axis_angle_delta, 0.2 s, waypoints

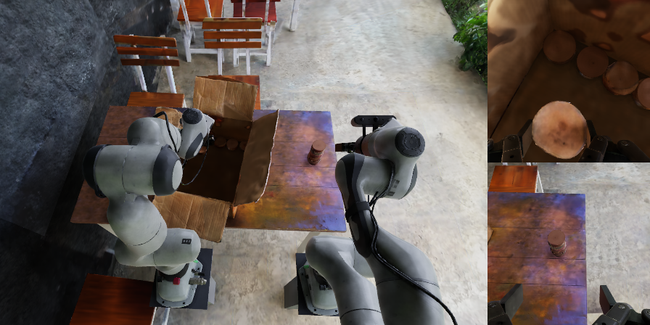R 356 -338 399, 50 -1 -87, 3 -100 3, 87. L 508 255 113, 23 7 -97, 31 -95 1, 62. Camera -188 20 1242, 49 2 -87, 5 -100 0

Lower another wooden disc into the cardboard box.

left position: 1.5 0.6 -4.0; rotation: 0.09 0.02 1.00 5.0; gripper: 4.0
